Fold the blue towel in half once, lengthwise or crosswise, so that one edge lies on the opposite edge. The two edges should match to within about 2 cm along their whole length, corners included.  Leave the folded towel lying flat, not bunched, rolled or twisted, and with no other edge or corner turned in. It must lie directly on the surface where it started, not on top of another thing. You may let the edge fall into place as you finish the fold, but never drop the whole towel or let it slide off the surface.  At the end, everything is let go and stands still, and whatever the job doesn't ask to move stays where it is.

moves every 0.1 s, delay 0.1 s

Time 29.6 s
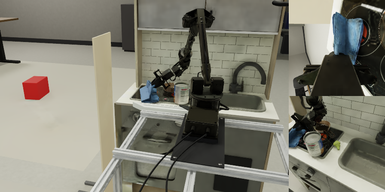C522 R509600530417556493444417494009

R503499500500500500517
R507495501500500499511
R511492502500500498500
R512485502501500493500
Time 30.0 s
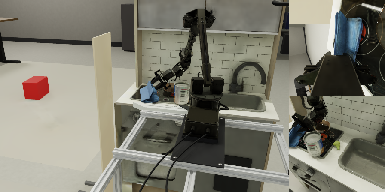C522 R510600530417555493445417495025

R512479502502500489500
R507470503504500484500
R502466503504500481500
R497461503505499480500
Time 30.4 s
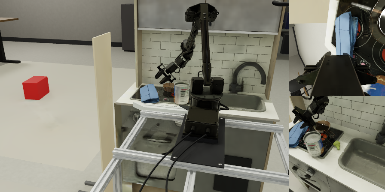C522 R516592530427568493432427497025

R491458501506498480500
R491470504506498488500
R492483506506498497500
R497491508505499499500
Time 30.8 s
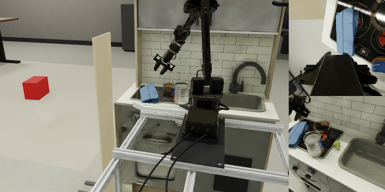C522 R515583527443582491418443497025

R498493509505500499500
R498493509504500500500
R498493509504500500500
R498494508504500500500
R499495506
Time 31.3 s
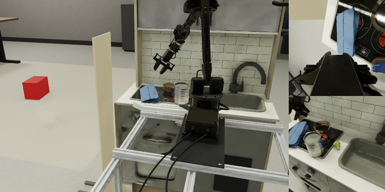C522 R514582527443582492418443496025

R499497503
R499498502
R500499502
R500499501
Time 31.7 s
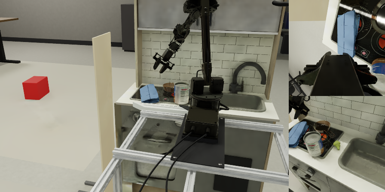C522 R514582528443582493418443495025

hold
hold
hold
hold
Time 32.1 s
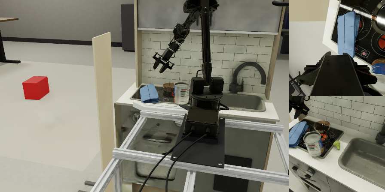C522 R514582528443582493418443495025

hold
hold
hold
hold
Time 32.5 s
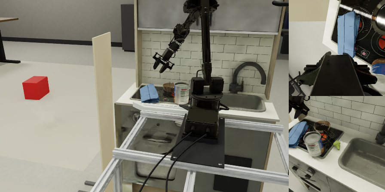C522 R514582528443582493418443495025

hold
hold
hold
hold
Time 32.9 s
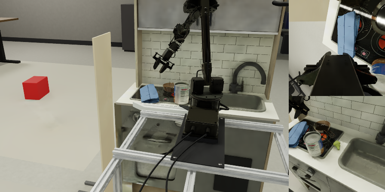C522 R514582528443582493418443494025

done
